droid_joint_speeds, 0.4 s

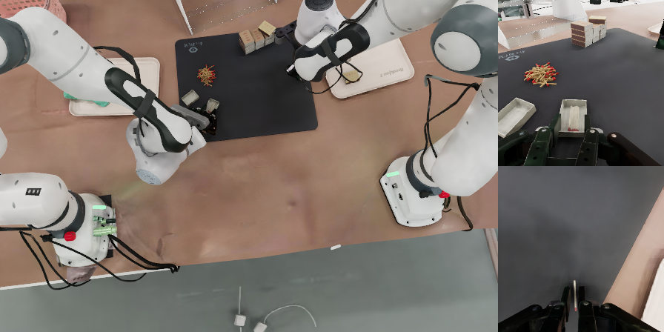R joints 39 20 -3 -136 2 156 8, 404 -226 18, 0 0 -100, 44 -90 0, 15. L joints -4 42 -51 -150 152 109 -147, 307 99 17, 73 -46 -50, -53 -85 0, 32. Camera -163 3 1040, 25 -2 -97, -11 -99 -1

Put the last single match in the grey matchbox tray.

[0.00, 0.02, 0.00, 0.00, 0.00, 0.02, 0.00, 0.86, 0.00, 0.00, 0.00, 0.00, 0.00, 0.00, 0.00, 0.64]
